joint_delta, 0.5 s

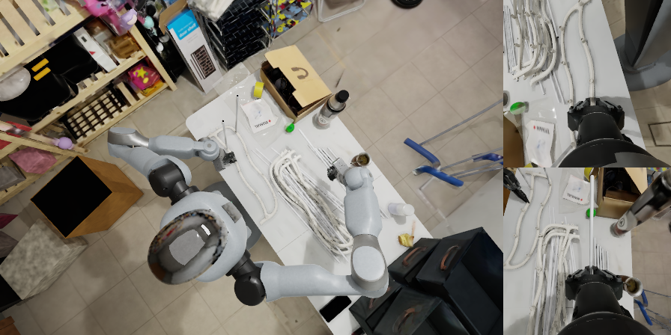R joints -134 -63 68 84 63 -18 -37, 553 -135 173, 13 25 -96, 99 -1 13, 10. L joints 106 -34 -20 -130 42 20 53, 229 209 16, 26 -25 -93, -91 26 -33, 14. Camera 166 -11 1401, 8 10 -99, 77 -64 0

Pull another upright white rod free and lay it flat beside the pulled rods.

R431420474425467432531490 L502500502505499501503486
